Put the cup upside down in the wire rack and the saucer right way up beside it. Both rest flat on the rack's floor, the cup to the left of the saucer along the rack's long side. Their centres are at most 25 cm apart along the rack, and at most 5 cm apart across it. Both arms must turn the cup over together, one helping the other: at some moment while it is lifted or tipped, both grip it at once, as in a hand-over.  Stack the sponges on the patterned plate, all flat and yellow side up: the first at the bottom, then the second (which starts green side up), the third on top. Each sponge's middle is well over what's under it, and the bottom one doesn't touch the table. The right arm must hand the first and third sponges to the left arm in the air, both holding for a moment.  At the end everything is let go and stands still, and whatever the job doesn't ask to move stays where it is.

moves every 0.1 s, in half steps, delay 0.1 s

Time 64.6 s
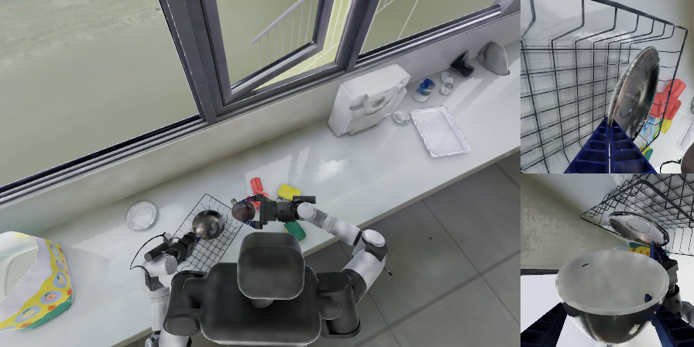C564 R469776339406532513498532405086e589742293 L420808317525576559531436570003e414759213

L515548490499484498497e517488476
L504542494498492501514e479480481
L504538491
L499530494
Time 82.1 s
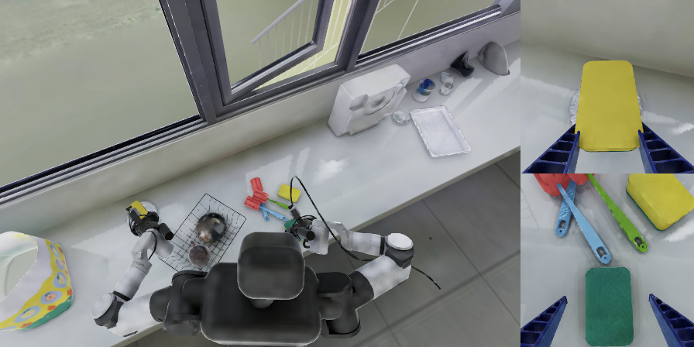C564 R530811332472586542583501555096e606725285 L347798338439556556569503573057e377735239

L496528500504488498490
L499510498
hold
hold
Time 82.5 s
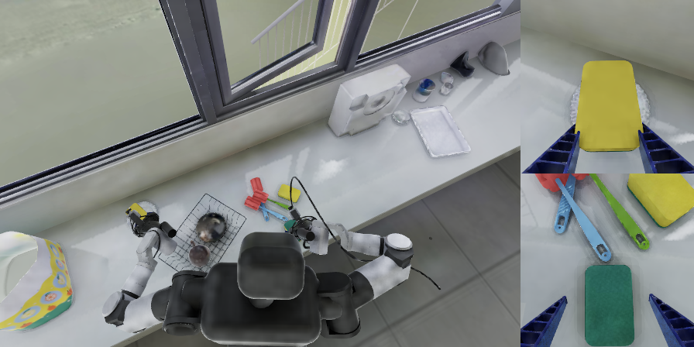C564 R530812332472586541583501555096e605725285 L345802338435555552563500578057e380742241

hold
R499514503 L493514504499500498490
R496528506500496500500 L487526511
R498546505 L478548518498500496490
R497556508499496498500 L471562523496500496490
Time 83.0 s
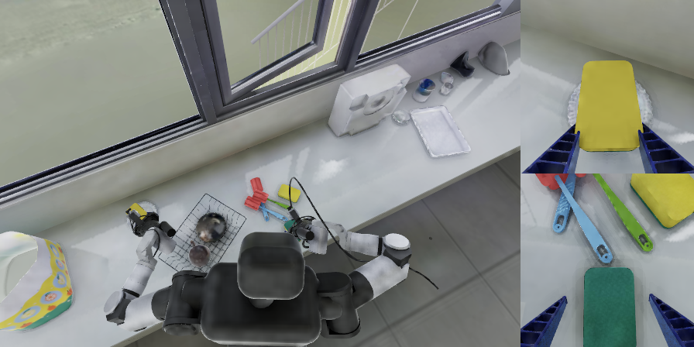C564 R529816333471586541582501557096e604727285 L344806340436556552563499578057e381743243

R499550503 L475560517
R500536504 L482552513
R501522502500500500460 L491542504499500498534
R502510499500500500460 L496532500499500498534
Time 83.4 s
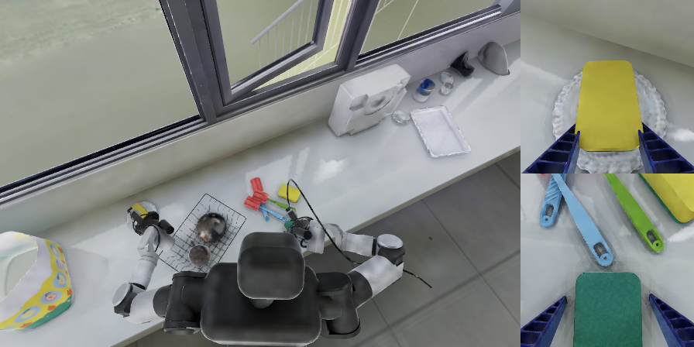C564 R528824334470587540581501558089e602732286 L340818343437558551563500578062e384748248

R502504499500500500464 L497516499500500500523
R499502498500500500483 L500506500500500500505
R501484497500500500488 L504482498
R501464497500500500488 L508466494
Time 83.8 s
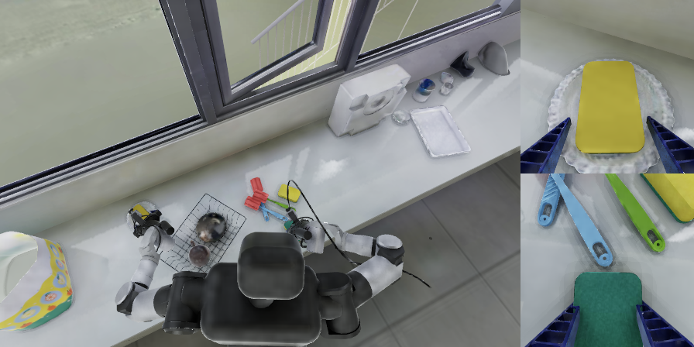C564 R528824334470587540582501558058e602732286 L340821343437559551563499578090e384748248

R499424503502500499488 L512432485
R497398504 L521410478e479466463
R494412505 L519422488e487476471
R497440504e510476497 L513448491
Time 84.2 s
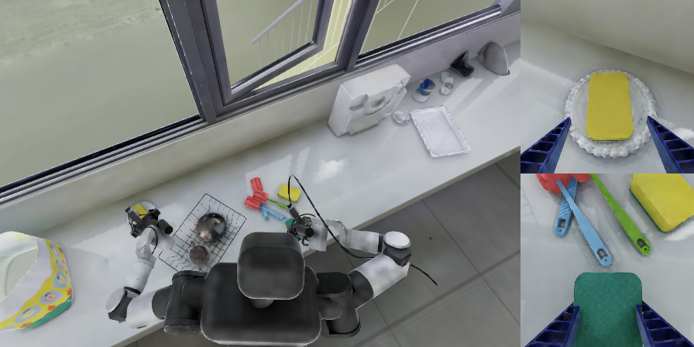C564 R529810334471587540582501557058e605725287 L343807340437559551563500578090e381743244

R500472500e506492495 L505476493
R500492500 L501492497
hold
hold
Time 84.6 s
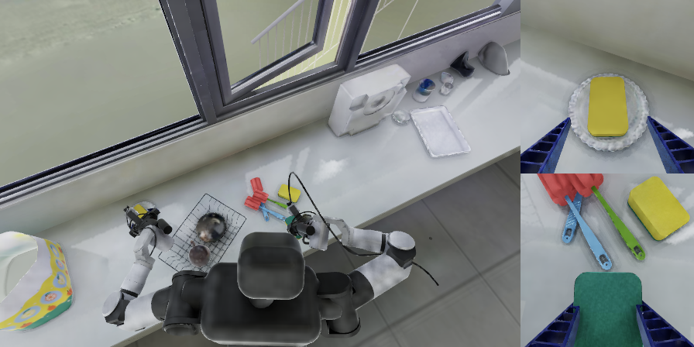C564 R528804334471586541582500558058e605722287 L344802339437559551563499578090e380741242

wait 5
R488496504496504504490 L512494501500498496500
R478494509488508508490 L526490503501496488500
R448486526478518518490 L559474511504494476500
R426480535468526525490 L585460513504490469500
R411474545463530530490 L604448520507490461500
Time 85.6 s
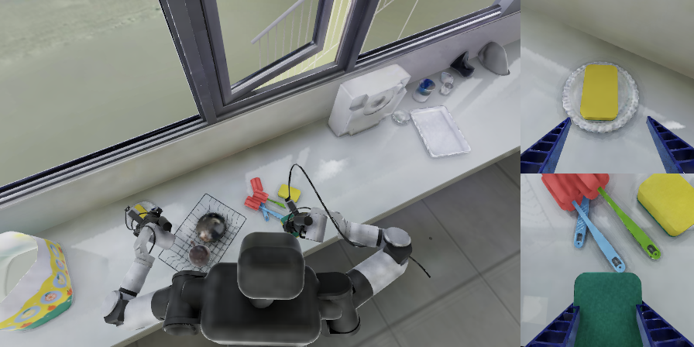C564 R521803335466589531586516548058e601723292 L353800339443567548558492581090e380741243

R408474548460534531490 L614446521507490456500
R406476549460536531490 L614442521508488458500e513526540
R406476549458536532490 L615444520507488456500e518532545
R406476545458534532490 L618444521508488453505
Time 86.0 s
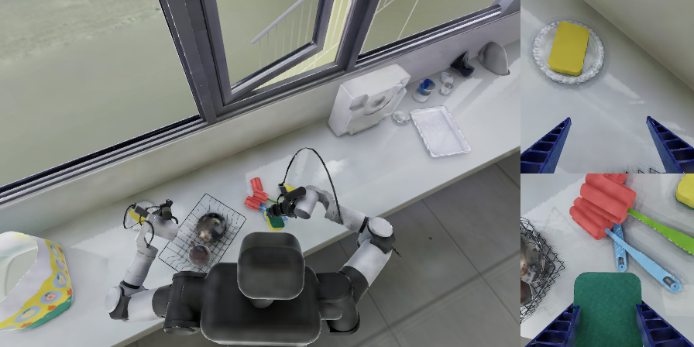C564 R498798343448585510585551512058e587729303 L380789341466582545542470586090e381744251

R409476546457534530490 L614442521509486455505
R408478544455536531490e421540522 L615444520507486456500
R407476547457536530490e419540516 L615444520507488456500e503494550
R406478540456536533490 L617446519509488455500e499488543
